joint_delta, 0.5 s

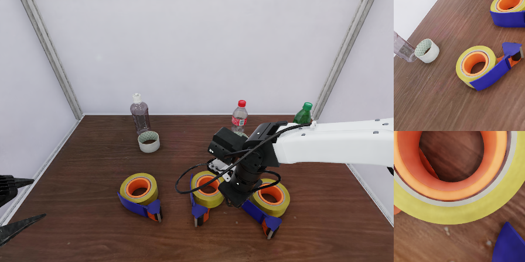R joints 53 109 80 -51 1 12, 237 -94 67, 12 12 -99, 66 -75 -1, 33. L joints -3 14 42 -62 30 51, 130 313 235, 70 -52 -49, -72 -52 -47, 70. Camera -80 6 575, 77 0 -63, 0 -100 0

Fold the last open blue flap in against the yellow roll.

R467498458540498471501 L500500500500500500501
